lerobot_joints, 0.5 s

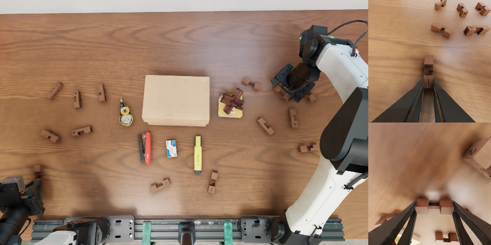R joints -9 134 100 -59 0 35, 425 -327 16, -2 0 -100, -71 -70 1, 61. L joints 87 97 28 -15 47 79, 125 467 18, 74 7 -67, 11 -99 2, 18. Camera 145 4 705, 25 1 -97, 0 -100 -1
{"right_j1.pos": -9.1, "right_j2.pos": 133.7, "right_j3.pos": 100.5, "right_j4.pos": -58.8, "right_j5.pos": 0.2, "right_j6.pos": 35.1, "right_grip.pos": 67, "left_j1.pos": 87.0, "left_j2.pos": 96.6, "left_j3.pos": 28.1, "left_j4.pos": -14.8, "left_j5.pos": 47.0, "left_j6.pos": 79.3, "left_grip.pos": 19}

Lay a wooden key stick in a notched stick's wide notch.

{"right_j1.pos": -9.1, "right_j2.pos": 132.5, "right_j3.pos": 103.1, "right_j4.pos": -62.7, "right_j5.pos": 0.2, "right_j6.pos": 35.6, "right_grip.pos": 22, "left_j1.pos": 86.8, "left_j2.pos": 92.0, "left_j3.pos": 30.0, "left_j4.pos": -21.2, "left_j5.pos": 46.9, "left_j6.pos": 79.0, "left_grip.pos": 0}
